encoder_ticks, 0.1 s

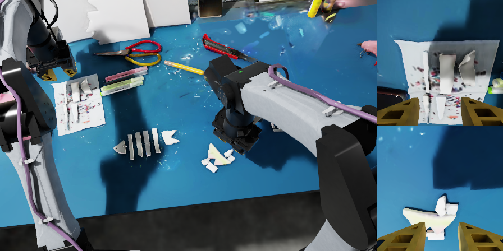R joints 28 103 69 -56 0 68, 277 -82 58, -1 0 -100, -64 -77 1, 25. L joints 15 145 138 -85 -1 -2, 462 359 77, -2 0 -100, 30 -95 -1, 33. Camera 0 -5 719, 44 4 -90, 2 -100 -3
2367,3221,2830,1411,2045,2818,25,2221,3693,3623,1081,2042,2021,33

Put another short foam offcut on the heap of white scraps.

2364,3241,2806,1453,2044,2814,24,2221,3693,3623,1081,2042,2021,34
